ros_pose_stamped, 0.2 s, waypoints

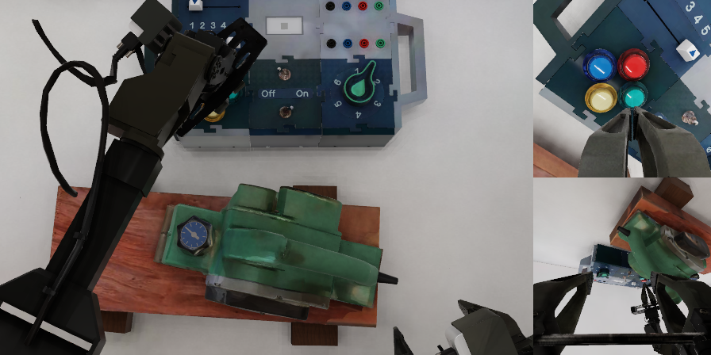R 255 -192 233, 57 22 -79, -38 92 -2, 70. L 548 35 130, 17 -9 -98, 68 -71 18, 0. Camera 295 -14 907, 17 -1 -98, -1 -100 0
right_pose: {position: {x: 0.2546, y: -0.1921, z: 0.2329}, orientation: {x: -0.189, y: 0.927, z: 0.054, w: 0.318}}
right_gripper: {position: 0.0704}
left_pose: {position: {x: 0.5480, y: 0.0354, z: 0.1304}, orientation: {x: 0.922, y: 0.375, z: 0.063, w: 0.074}}
left_gripper: {position: 0.0000}

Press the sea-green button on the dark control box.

right_pose: {position: {x: 0.2547, y: -0.1920, z: 0.2331}, orientation: {x: -0.188, y: 0.928, z: 0.054, w: 0.318}}
left_pose: {position: {x: 0.5567, y: 0.0326, z: 0.1418}, orientation: {x: 0.917, y: 0.382, z: 0.074, w: 0.082}}
